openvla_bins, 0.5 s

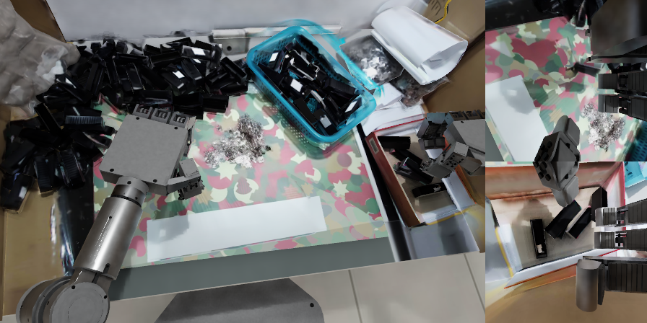R 407 -14 672, -24 38 89, -44 78 -45, 33, tips -59 -69 135, -66 -109 131, -42 -126 131, -6 -90 64. L -116 5 567, 11 47 87, -25 -84 48, 39, tips -57 85 126, -63 131 122, -39 155 128, -11 105 33. Camera 655, 13 -36 -92

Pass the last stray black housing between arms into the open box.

130 120 106 128 128 128 75 128 128 128 128 128 128 128 128 128 128 128 128 128 128 128 128 128 128 84 128 128 128 128 128 128 128 128 128 128 128 128
